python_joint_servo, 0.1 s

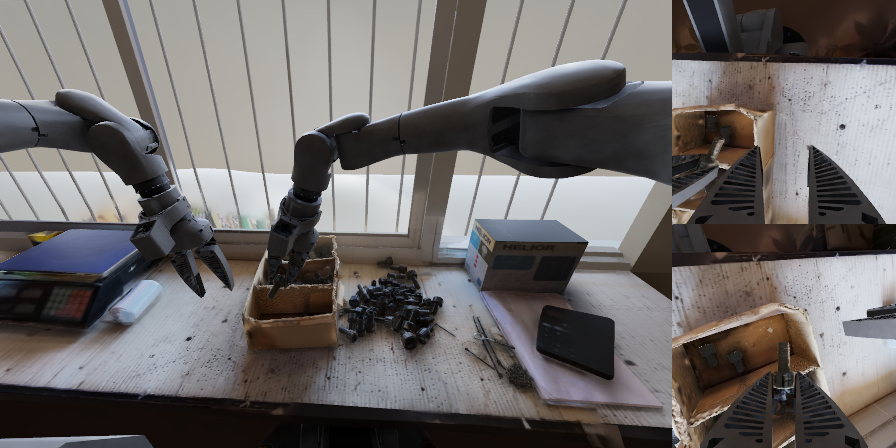R joints 15 -11 -108 -73 11 13 57, 285 155 141, 10 32 -94, 28 90 34, 28. L joints -22 59 112 -70 18 -79 -47, 245 296 154, 0 -24 -97, 0 97 -24, 62. Base. Camera -238 26 565, 88 -1 -47, -2 -100 -2
right.servo_j([0.269, -0.183, -1.889, -1.282, 0.199, 0.219, 0.998])
right.gripper.move(0.028)
left.servo_j([-0.381, 1.030, 1.960, -1.228, 0.321, -1.386, -0.812])
left.gripper.move(0.062)
base.move(0.000, 0.000, 0.000)

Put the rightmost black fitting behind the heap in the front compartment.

right.servo_j([0.251, -0.109, -1.879, -1.190, 0.188, 0.298, 1.005])
right.gripper.move(0.000)
left.gripper.move(0.063)
